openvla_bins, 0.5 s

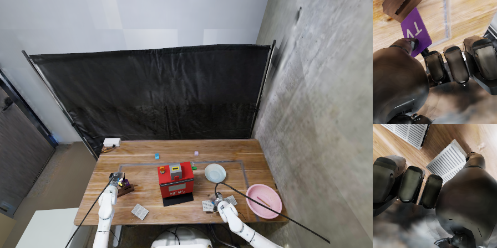R 187 564 1238, 0 74 67, 7 67 -74, 64, tips -3 -121 247, -4 -201 248, 13 -140 144, 30 -147 140, 45 -146 122. L -440 406 1284, 2 53 85, -50 -73 47, 3, tips -33 152 232, -35 162 231, -17 145 148, 0 151 137, 18 158 128. Camera 1340, 1 -71 -71

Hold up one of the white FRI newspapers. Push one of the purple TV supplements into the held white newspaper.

123 127 123 122 122 132 55 128 128 128 128 128 128 128 128 128 128 128 128 128 128 128 136 129 121 131 140 128 0 128 128 128 128 128 128 128 128 128 128 128 128 128 128 128
